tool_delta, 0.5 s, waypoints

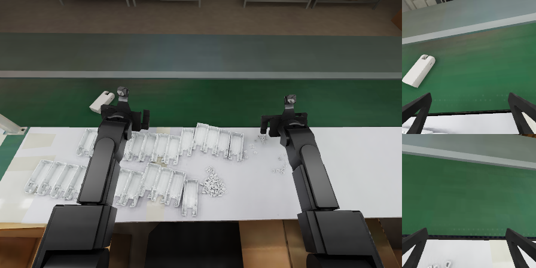R 289 526 384, 6 55 84, 99 -12 1, 99. L -239 511 393, -8 54 84, 98 17 -1, 99. Base. Camera 609, 2 86 51, 100 -2 0

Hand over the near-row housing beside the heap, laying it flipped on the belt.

L497499498500497500456 B501500500
